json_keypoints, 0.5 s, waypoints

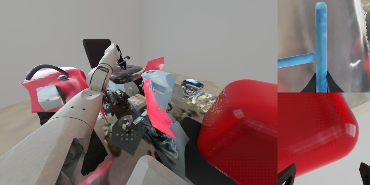R 392 -215 597, 81 0 -59, 27 89 37, 89. L 746 683 522, 32 -13 -94, -42 -91 -2, 12. Base. Head 33 35. Camera 111 79 799, 69 45 -57, 54 -84 -1
{"right": {"points": [295.4, -215.2, 667.7, 377.3, -263.1, 576.2, 406.8, -166.4, 617.0]}, "left": {"points": [707.2, 698.4, 634.6, 739.1, 668.0, 521.8, 752.7, 697.1, 522.4]}, "base": [0.0, 0.0, 0.000], "head": [0.571, 0.612]}

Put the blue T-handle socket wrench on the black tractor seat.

{"right": {"points": [295.4, -215.3, 667.7, 377.1, -263.5, 576.1, 406.9, -166.1, 617.2]}, "left": {"points": [707.8, 696.2, 620.5, 739.5, 669.8, 507.4, 748.2, 687.8, 507.3]}}
